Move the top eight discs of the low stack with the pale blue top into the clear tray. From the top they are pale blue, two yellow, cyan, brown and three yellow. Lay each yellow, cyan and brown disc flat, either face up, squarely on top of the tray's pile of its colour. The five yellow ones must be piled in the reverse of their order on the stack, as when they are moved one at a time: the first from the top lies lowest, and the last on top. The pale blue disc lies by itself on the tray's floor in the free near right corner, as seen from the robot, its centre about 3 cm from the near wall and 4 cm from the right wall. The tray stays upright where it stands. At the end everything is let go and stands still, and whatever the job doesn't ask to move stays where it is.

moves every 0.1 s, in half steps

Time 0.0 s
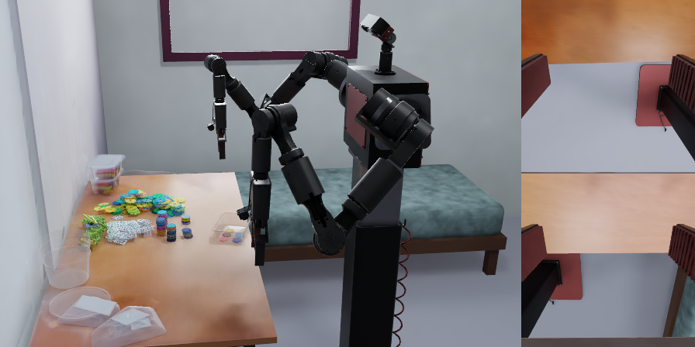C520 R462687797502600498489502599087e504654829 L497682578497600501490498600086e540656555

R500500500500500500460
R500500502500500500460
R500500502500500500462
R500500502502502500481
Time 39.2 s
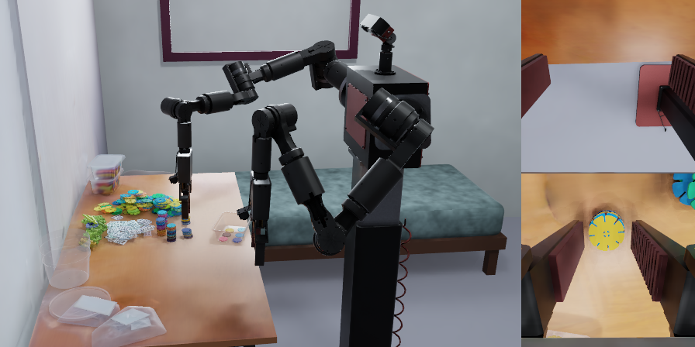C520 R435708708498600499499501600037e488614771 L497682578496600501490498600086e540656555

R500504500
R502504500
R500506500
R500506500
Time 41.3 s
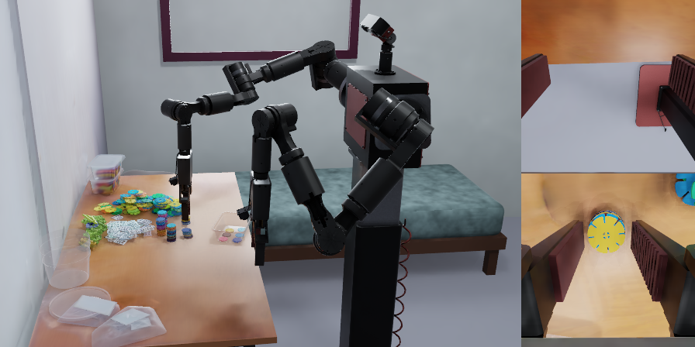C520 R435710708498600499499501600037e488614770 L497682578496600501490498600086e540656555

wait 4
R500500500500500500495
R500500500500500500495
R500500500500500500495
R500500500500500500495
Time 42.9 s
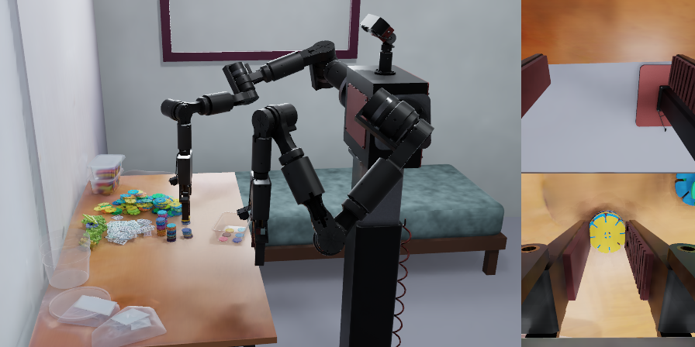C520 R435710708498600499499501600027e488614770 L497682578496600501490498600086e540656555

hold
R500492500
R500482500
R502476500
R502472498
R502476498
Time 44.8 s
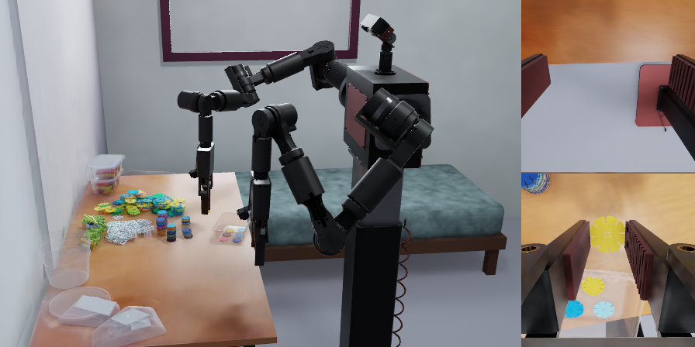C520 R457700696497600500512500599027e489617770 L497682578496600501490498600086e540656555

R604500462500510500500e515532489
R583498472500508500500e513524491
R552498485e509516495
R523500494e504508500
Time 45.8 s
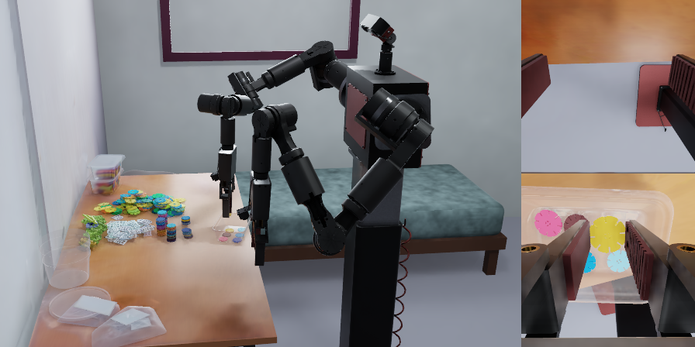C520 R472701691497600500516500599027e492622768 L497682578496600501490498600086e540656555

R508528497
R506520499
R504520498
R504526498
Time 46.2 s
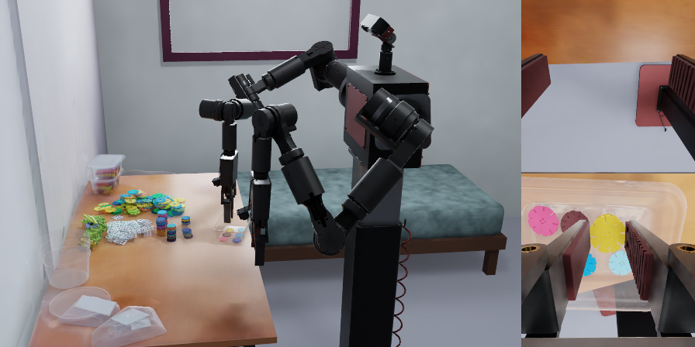C520 R473705691497600500516500599027e493624768 L497682578496600501490498600086e540656555

R504530498
R502520500
R502516500
R502518500
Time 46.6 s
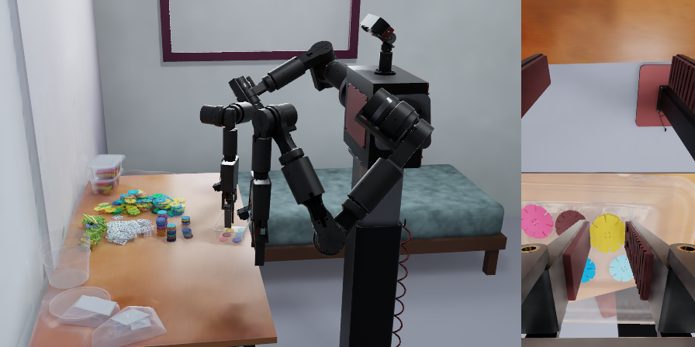C520 R473710691497600500517500599027e494626768 L497682578496600501490498600086e540656555

R500518500
R500514500
R500510500
R500508500
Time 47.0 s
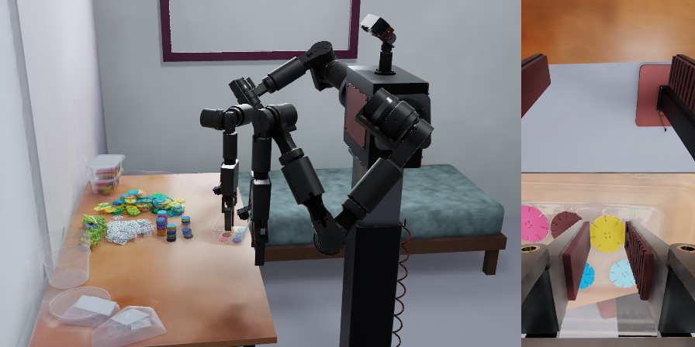C520 R473712691497600500517500599027e494627768 L497682578496600501490498600086e540656555

R500506500
R500504500
hold
hold
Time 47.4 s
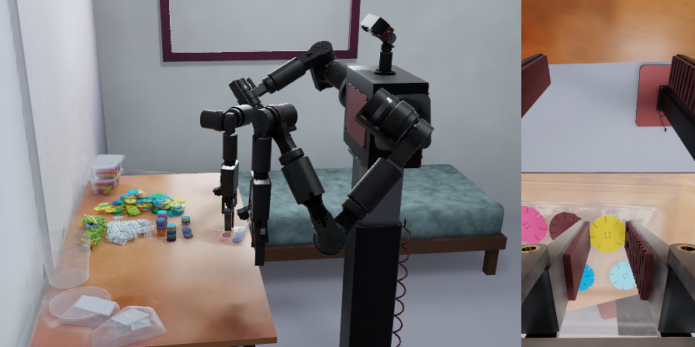C520 R473713691497600500517500599027e494627768 L497682578496600501490498600086e540656555

R500500500500500500514
R500500500500500500511
R500500500500500500507
hold
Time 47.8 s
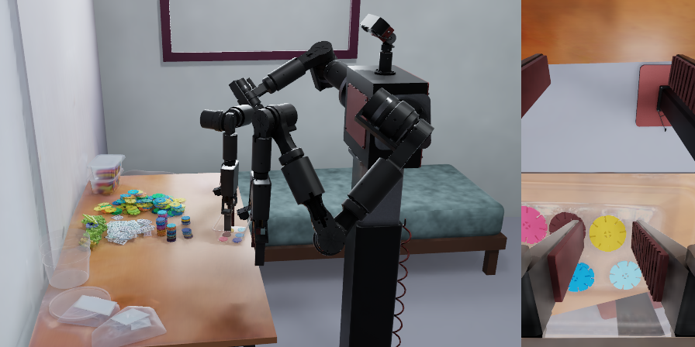C520 R473713691497600500517500599038e494627768 L497682578496600501490498600086e540656555

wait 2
R500492500
R500482500
R500476500
R498472500
R498470500
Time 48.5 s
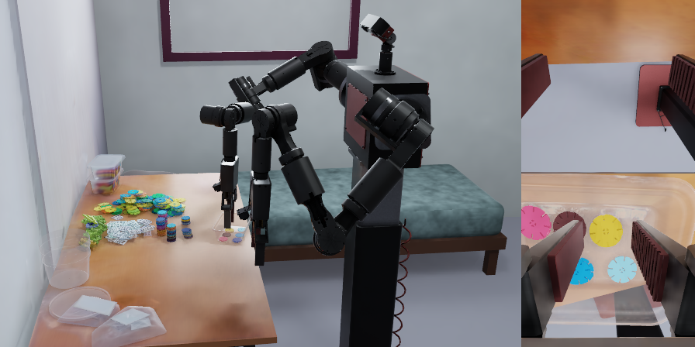C520 R473708691497600501516499599038e493626768 L497682578496600501490498600086e540656555

R498470500
R498470500
R498474500
R496474502
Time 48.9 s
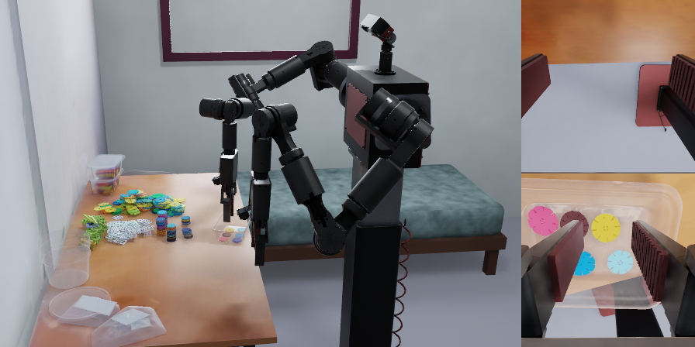C520 R473703691497600501516499599038e492623768 L497682578496600501490498600086e540656555

R494474501
R492472503
R492472503
R492472503
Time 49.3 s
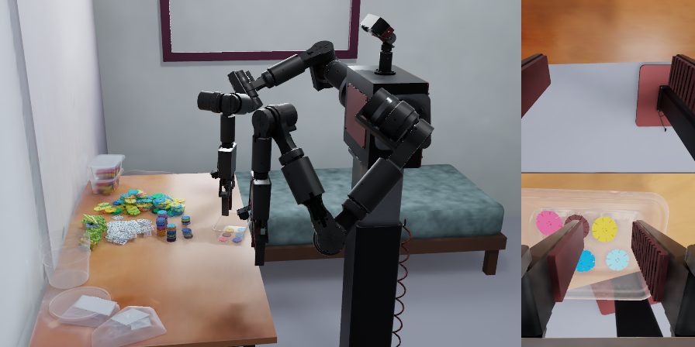C520 R471697692497600501517499599038e491620768 L497682578496600501490498600086e540656555

R492472501
R496484502
R498494500
hold
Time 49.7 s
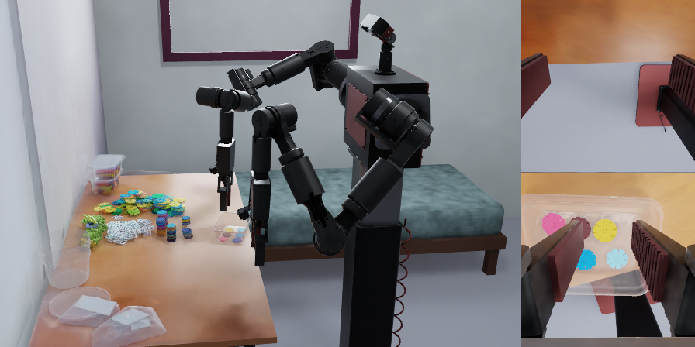C520 R470694692497600501517500599038e491619768 L497682578496600501490498600086e540656555

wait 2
R492502501e498500504
R471510505498496500500e496496504
R442518512498492500500e493492507
R419524524500492498500e493486505
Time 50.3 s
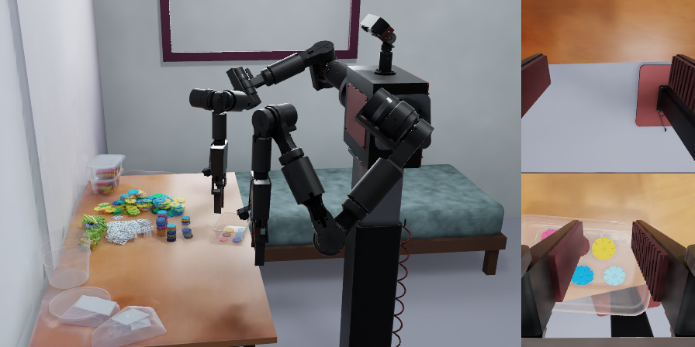C520 R463697694498600500511500599038e490618769 L497682578496600501490498600086e540656555

R406528535500490498500e492482503
R399530542500490500500e491480507
R402530551500492502500e491480507
R416526552502492502500e491484507
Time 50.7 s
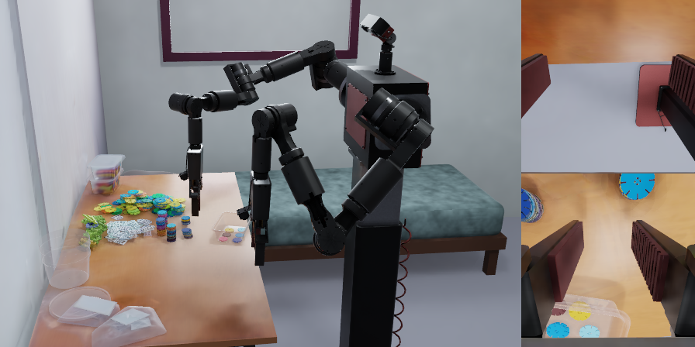C520 R443703702497600500501500600038e488614770 L497682578496600501490498600086e540656555

R435518546502494500500e496486502
R461510528e498490502
R485504511e498496504
R498502502
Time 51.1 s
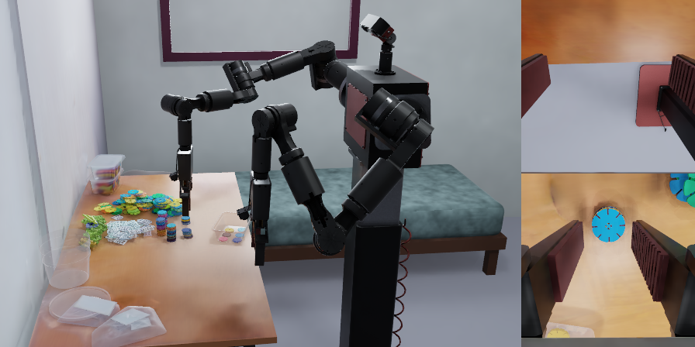C520 R436705707498600500500500600038e488612770 L497682578496600501490498600086e540656555

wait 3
R500504500
R500508500
R498508500
R500508502
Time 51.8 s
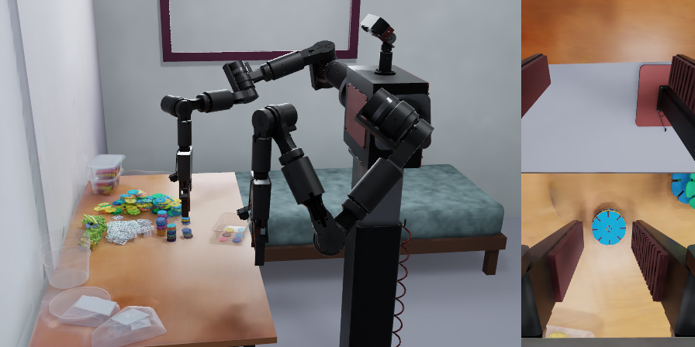C520 R435706707497600500500500600038e488613770 L497682578496600501490498600086e540656555

R500506500
R500506500
R500504500
R500506500
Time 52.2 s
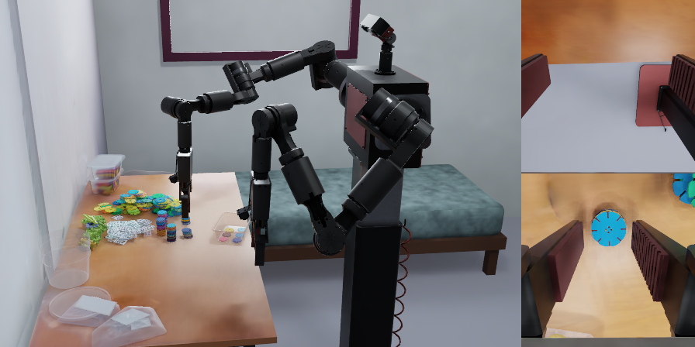C520 R435708707497600500500500600038e488613770 L497682578496600501490498600086e540656555

R500506500
R500504500
R500504500
R502506500
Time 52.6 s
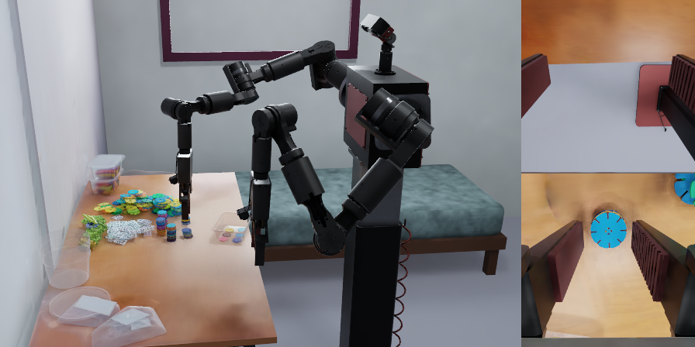C520 R435709707498600500500500600038e488613770 L497682578496600501490498600086e540656555

R502506500
R500504500
R500504500
R500506500
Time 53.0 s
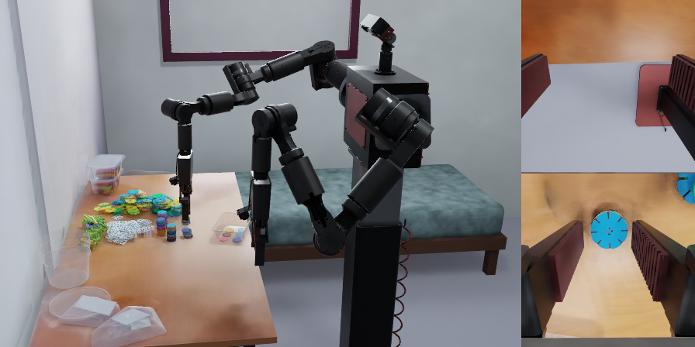C520 R436710707497600500500500600038e488614770 L497682578496600501490498600086e540656555

R500506500
hold
hold
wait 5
R500500500500500500495
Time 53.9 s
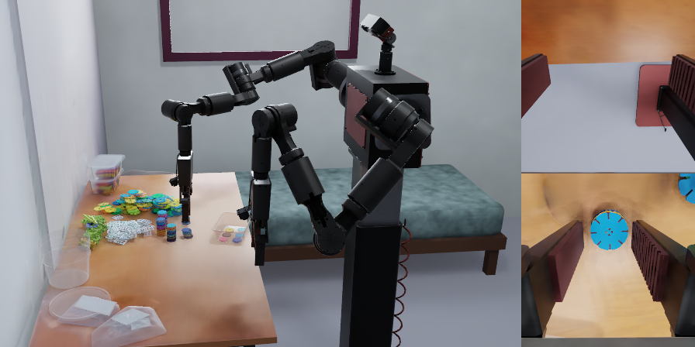C520 R436710707497600500500500600037e488614769 L497682578496600501490498600086e540656555

R500500500500500500495
R500500500500500500495
R500500500500500500495
R500500500500500500495
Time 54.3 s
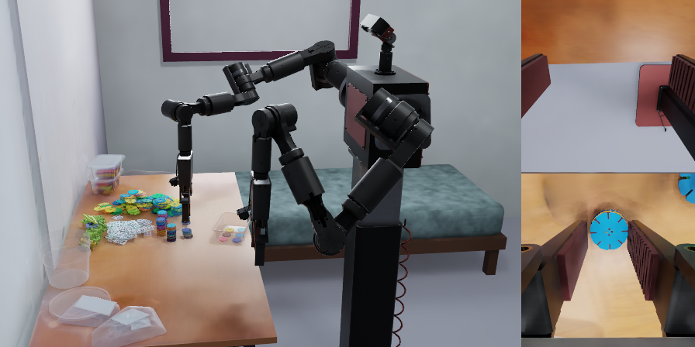C520 R436710707498600500500500600030e488614769 L497682578496600501490498600086e540656555

R500500500500500500495
R500500500500500500495
R500500500500500500495
R500500500500500500495
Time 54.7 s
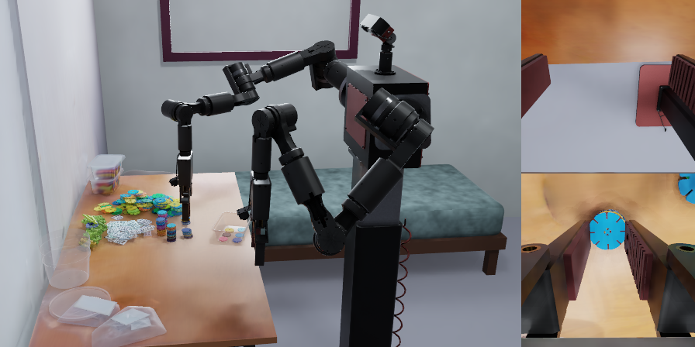C520 R436710707498600500500500600027e488614769 L497682578496600501490498600086e540656555

R500500500500500500509
hold
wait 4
R500490500
R500482500
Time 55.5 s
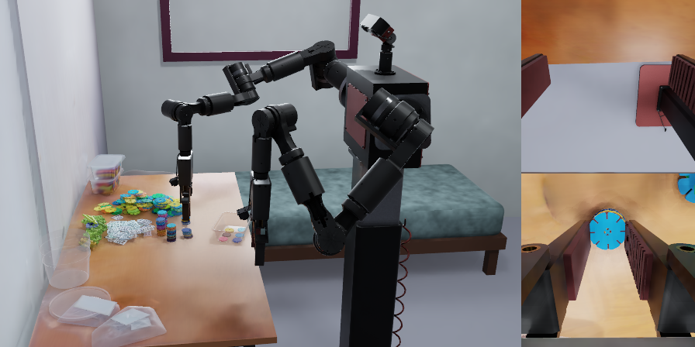C520 R436710707498600500500500600027e488614769 L497682578496600501490498600086e540656555

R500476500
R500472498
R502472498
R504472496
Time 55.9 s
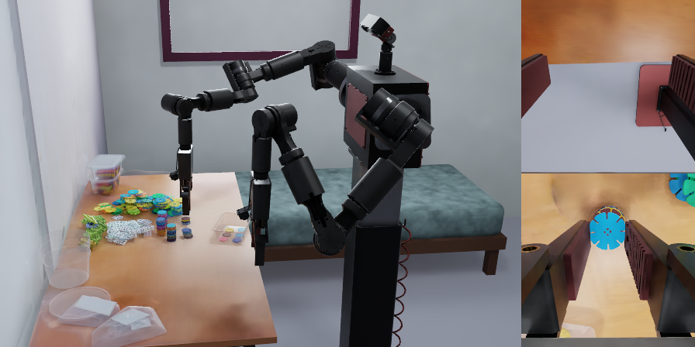C520 R436704707497600500500500600027e488612770 L497682578496600501490498600086e540656555

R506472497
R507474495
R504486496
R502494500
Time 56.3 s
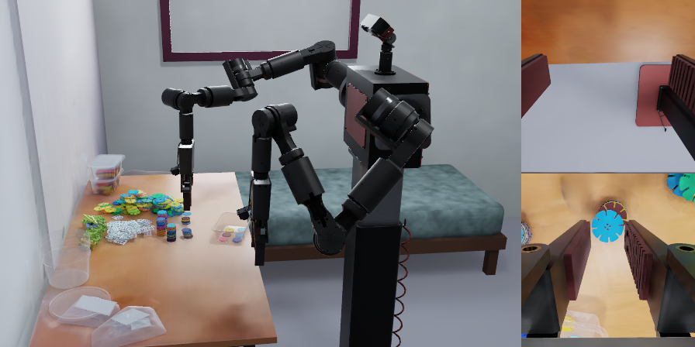C520 R437700706497600500500500600027e487611771 L497682578496600501490498600086e540656555

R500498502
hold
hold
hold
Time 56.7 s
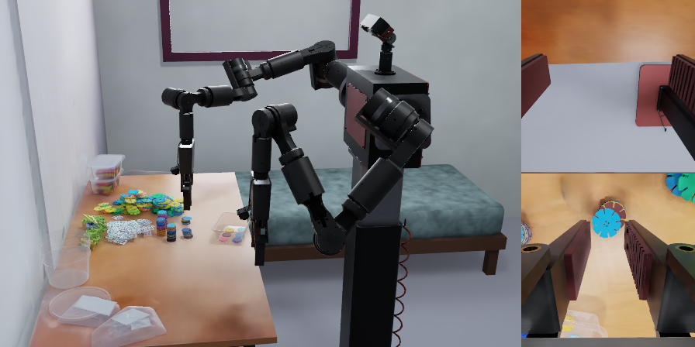C520 R437700706497600500500500600027e487611771 L497682578496600501490498600086e540656555

R500506500500514502514
R498512500500530502512
R500510500500518502508
R500506500502516502500
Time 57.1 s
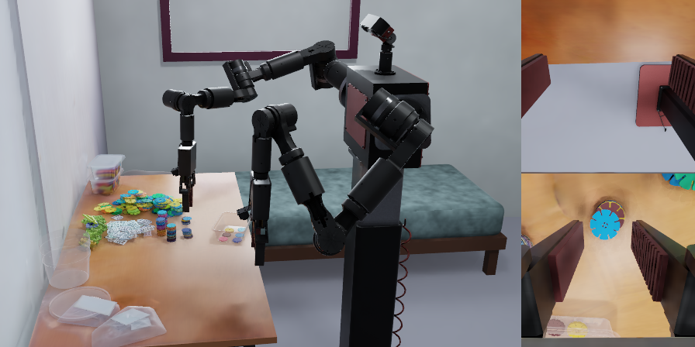C520 R437701707496600501515500599038e487612771 L497682578496600501490498600086e540656555

R500510500502524500500
R500508498500522500500
R500506500500520502500
R498508500500520502500
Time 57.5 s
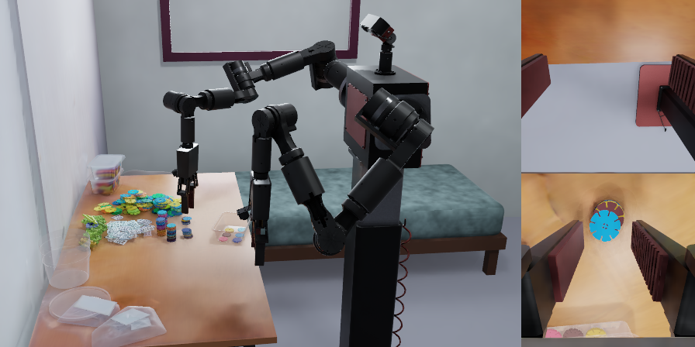C520 R437703706496600502530500595038e488612770 L497682578496600501490498600086e540656555

R498508500500518500500
R500506500500514500500
R500506500502512500500
R500504498502512502500
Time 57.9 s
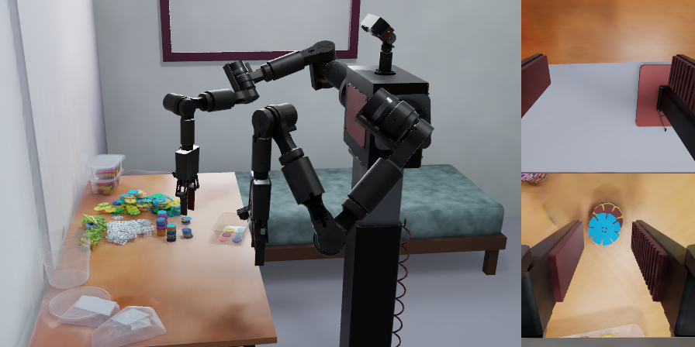C520 R437704707496600503542499591038e488613769 L497682578496600501490498600086e540656555

R500504498500514502500
R500504500500512500500
R500506502500512500500
R500504500500510500500
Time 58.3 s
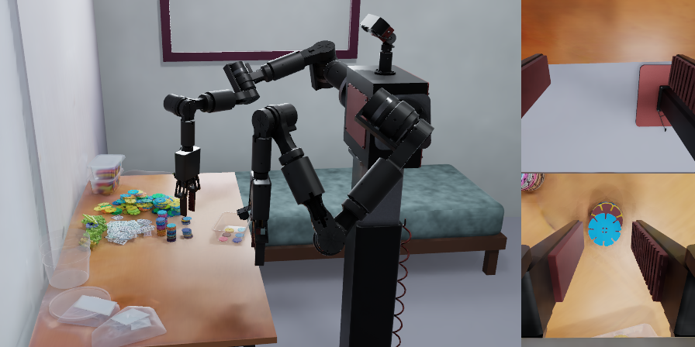C520 R437705706495600503550500586038e489613768 L497682578496600501490498600086e540656555

R498504500500508502500
R500504498500510502500
R500504500500510500500
R498504500500508500500
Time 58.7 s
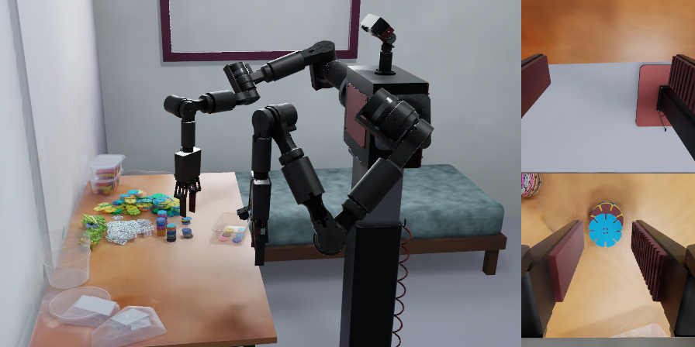C520 R437706706495600503556500583038e489613768 L497682578496600501490498600086e540656555

R500506500500510500500
R500506500500510500500
hold
hold
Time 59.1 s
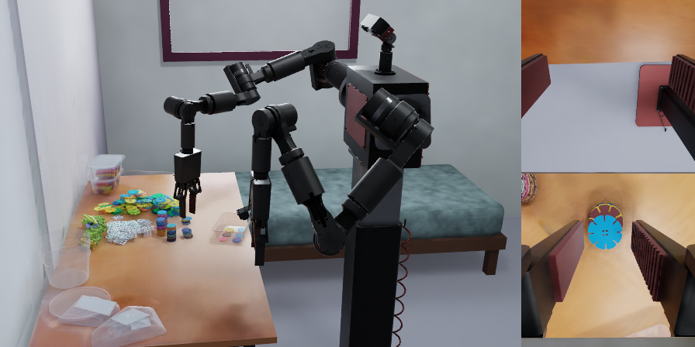C520 R437707707495600504561500580038e489613767 L497682578496600501490498600086e540656555

hold
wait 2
R500502498
R500504498
R500504498
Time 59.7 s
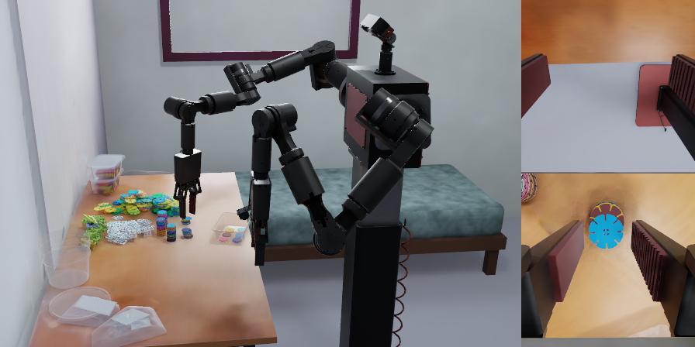C520 R437708706495600504561500579038e490613767 L497682578496600501490498600086e540656555

R498504498
R498504498
R500506498
R500506498
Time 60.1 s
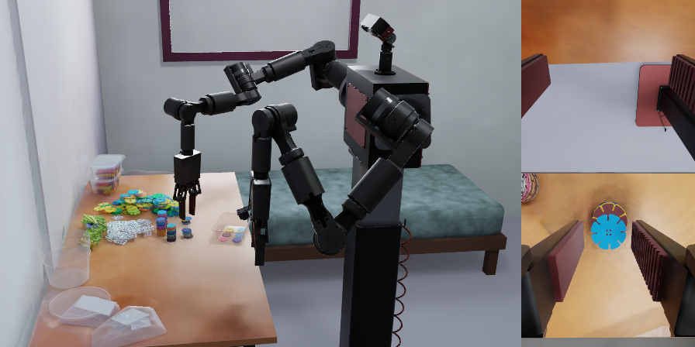C520 R437708706495600504561500579038e490613766 L497682578496600501490498600086e540656555

R500506500
R500506500
R500506500
R500504500
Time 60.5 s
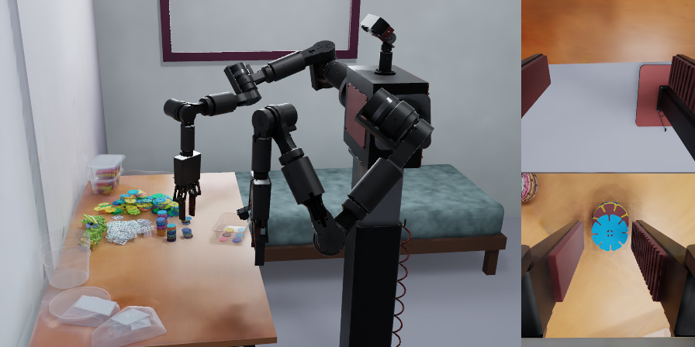C520 R436709706495600504561500579038e490613766 L497682578496600501490498600086e540656555

R502504500
R502506500
R500504502
hold
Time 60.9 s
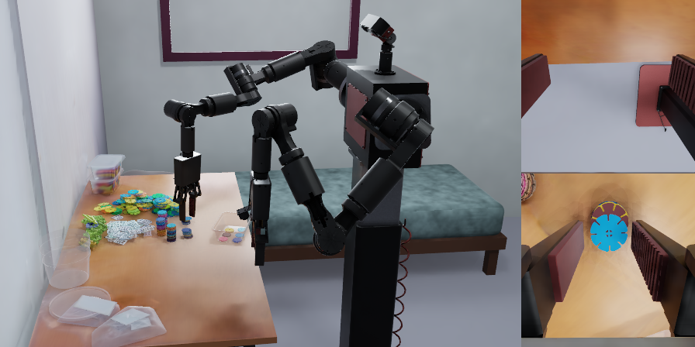C520 R437710706495600504561500579038e490614766 L497682578496600501490498600086e540656555

hold
hold
R500502500
R500504500
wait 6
R500500500500500500495
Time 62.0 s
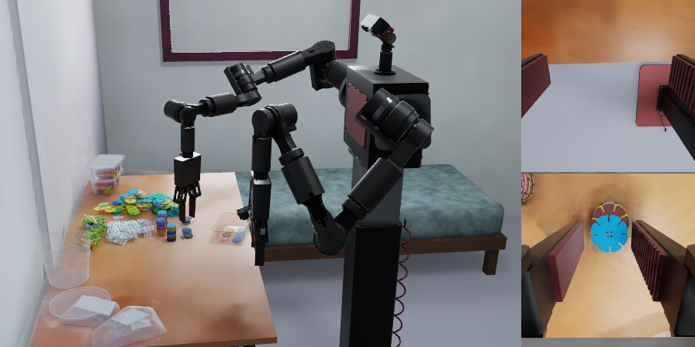C520 R436710706495600504561500579037e490614766 L497682578496600501490498600086e540656555

R500500502500500500495
R500500502500500500495
R500502500500500500495
R500500498500500500495
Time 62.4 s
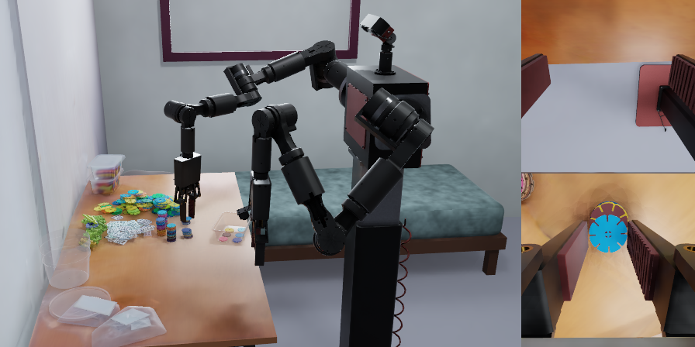C520 R437710706495600504561500579030e490614766 L497682578496600501490498600086e540656555

R500500500500500500495
R500500502500500500495
R500500500500500500495
R500500500500500500495
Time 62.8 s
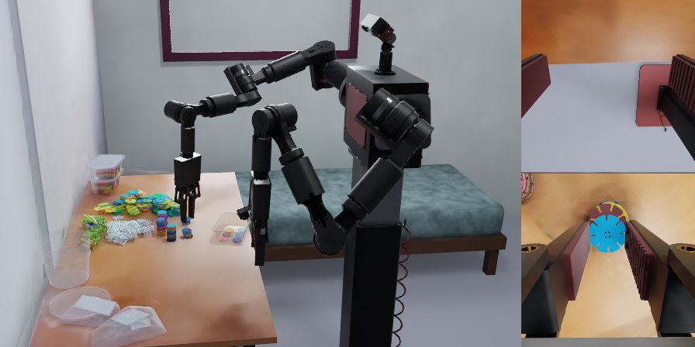C520 R437710706495600504561500579028e490614766 L497682578496600501490498600086e540656555

R500500500500500500509
hold
hold
hold
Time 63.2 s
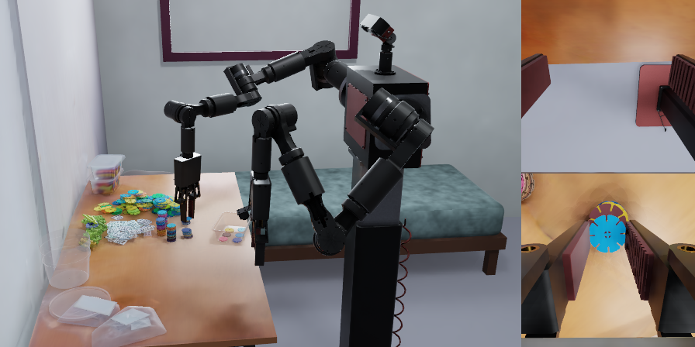C520 R437710706495600504561500579028e490614766 L497682578496600501490498600086e540656555

R500500500500500500514
R500500500500500500510
R500500500500500500507
hold
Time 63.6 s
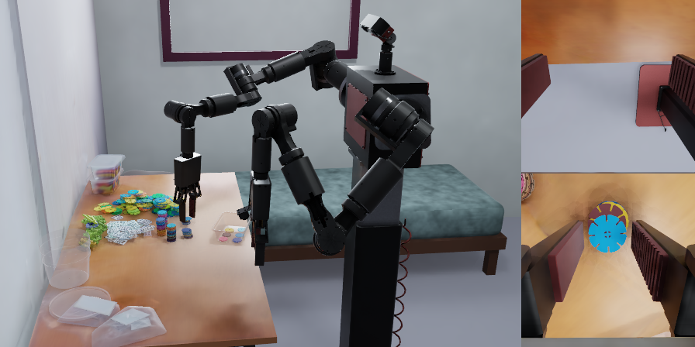C520 R437710706495600504561500579038e490614766 L497682578496600501490498600086e540656555

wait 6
R500492500
R500484500
R500490500
R500500500
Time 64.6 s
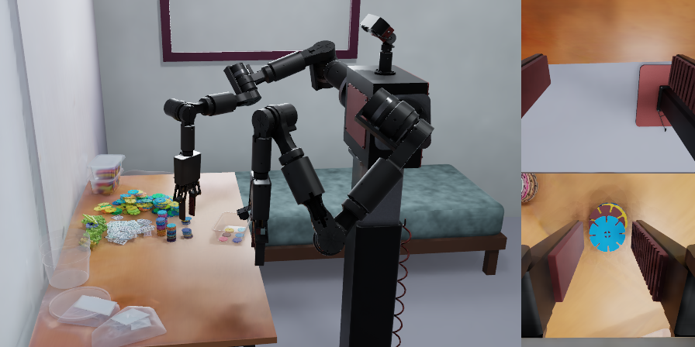C520 R436709706495600504561500580038e490614766 L497682578496600501490498600086e540656555

R500504500
R500504500
R500506500
R500506500
hold
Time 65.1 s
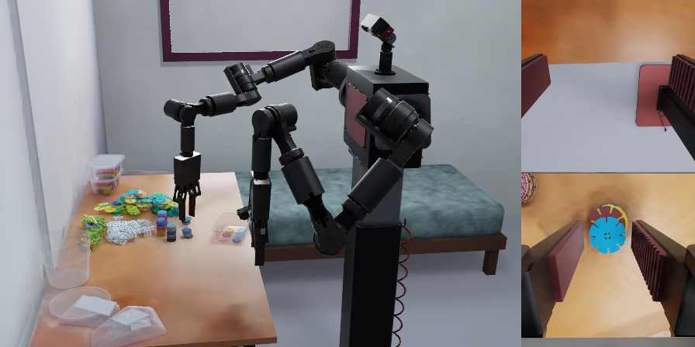C520 R436710706495600504561500579038e490614766 L497682578496600501490498600086e540656555

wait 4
R500502500
R500504500
hold
hold
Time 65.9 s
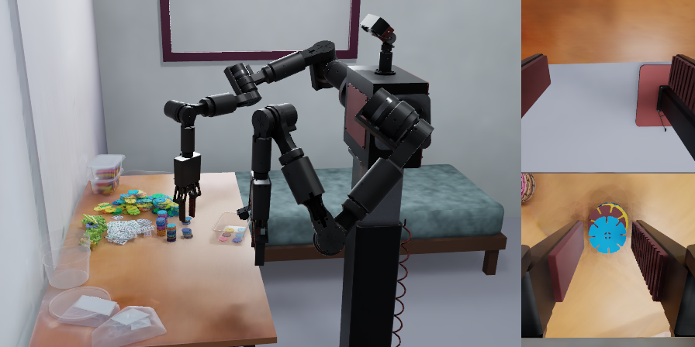C520 R436710706495600504561500579038e490614766 L497682578496600501490498600086e540656555

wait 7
R500500500500500500495
R500500500500500500495
R500500500500500500495
R500500500500500500495
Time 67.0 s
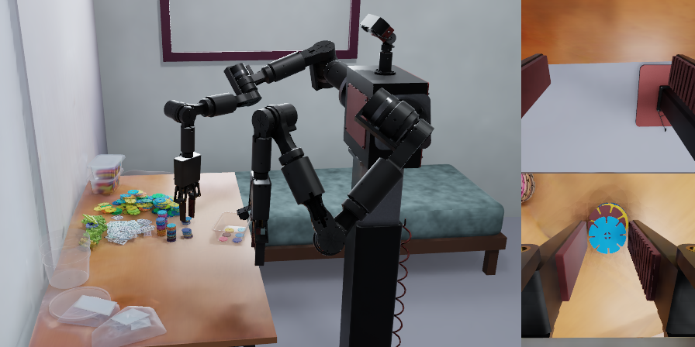C520 R436710706495600504561500579032e490614766 L497682578496600501490498600086e540656555

R500500500500500500495
R500500500500500500495
R500500500500500500495
R500500500500500500495
